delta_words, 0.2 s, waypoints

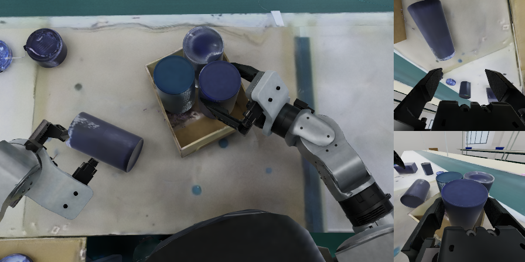R 33 620 217, -82 19 55, 56 2 83, 64. L -222 603 95, -12 96 25, -60 13 -79, 82. Camera 717, 0 97 23, 100 0 0

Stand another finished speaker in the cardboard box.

R right 2 down 5 away 1 tipnear 1 close 16 L right 0 open 1
